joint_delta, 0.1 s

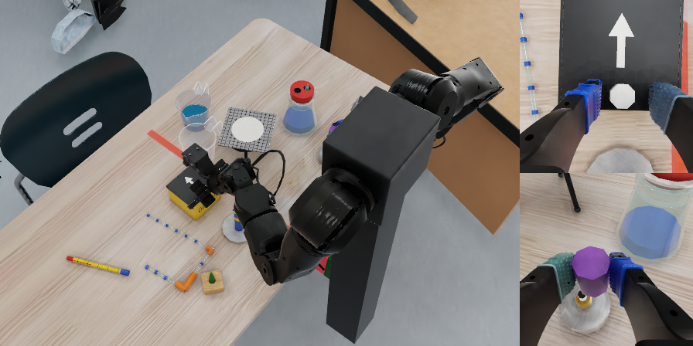R joints -13 63 -53 83 57 -6 44, 213 -258 97, 87 25 -41, 28 -96 0, 25. L joints -19 -7 28 79 -13 24 54, 360 62 85, 54 -5 -84, -6 -100 2, 36. Camera -186 544 1206, 35 -44 -83, -78 -63 1

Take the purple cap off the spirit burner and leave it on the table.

R505457513427533514510475 L502496503503504501500501
